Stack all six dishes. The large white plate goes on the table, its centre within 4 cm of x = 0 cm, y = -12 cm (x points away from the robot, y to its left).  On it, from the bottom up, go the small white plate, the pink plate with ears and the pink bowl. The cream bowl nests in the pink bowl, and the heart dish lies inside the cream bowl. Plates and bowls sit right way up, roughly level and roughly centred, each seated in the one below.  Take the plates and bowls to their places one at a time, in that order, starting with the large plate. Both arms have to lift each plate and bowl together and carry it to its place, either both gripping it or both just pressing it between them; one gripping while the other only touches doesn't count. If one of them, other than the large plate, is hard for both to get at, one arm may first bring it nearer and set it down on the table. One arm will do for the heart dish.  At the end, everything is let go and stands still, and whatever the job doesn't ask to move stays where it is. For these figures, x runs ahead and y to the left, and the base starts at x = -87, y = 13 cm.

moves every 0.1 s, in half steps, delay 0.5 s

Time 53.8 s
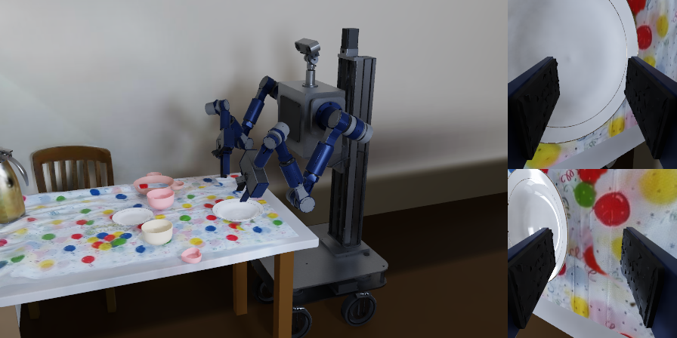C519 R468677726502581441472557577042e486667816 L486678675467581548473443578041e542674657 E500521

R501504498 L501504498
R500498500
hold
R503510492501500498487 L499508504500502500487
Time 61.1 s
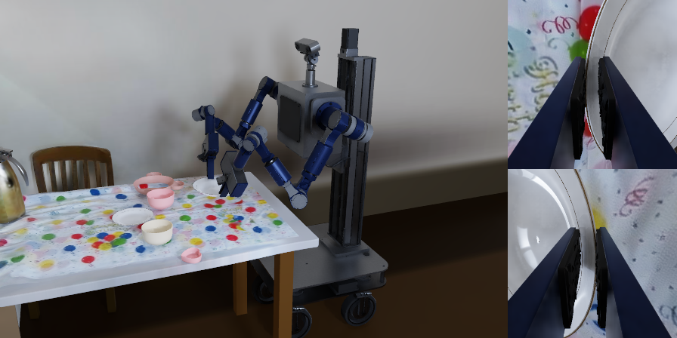C519 R449685743504580440473558577009e480671829 L464685701466581548472442577007e537675670 E500521

R499520502 L499520502
R500510500 L500510500
hold
hold
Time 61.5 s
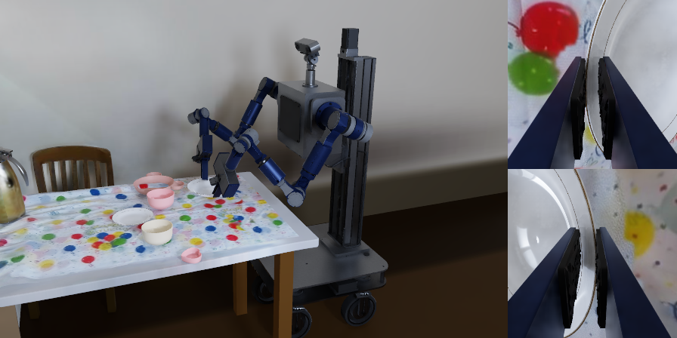C519 R443691754504580440473558577009e480675837 L458691712466581549472442577007e536676676 E500521

hold
R500500500500498500521 L500500500500500500522
R500500500500498500521 L500500500500500500522
R500496500500500500510 L500496500500500500510
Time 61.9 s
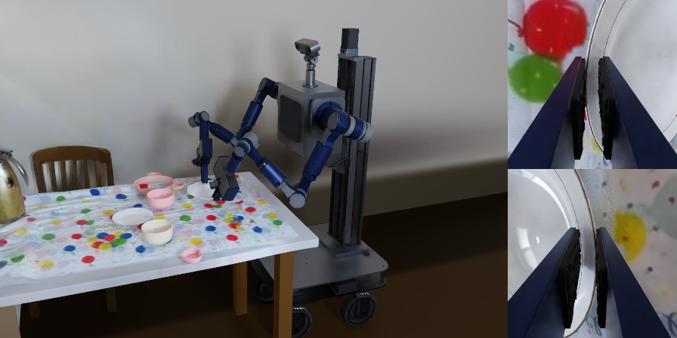C519 R443694754503580440473559576009e481676838 L458694712466581548473442577007e538678676 E500521

R500494500 L500494500
R497476508 L503476492
R495458513 L503456486
R495466509 L467456467497482503512
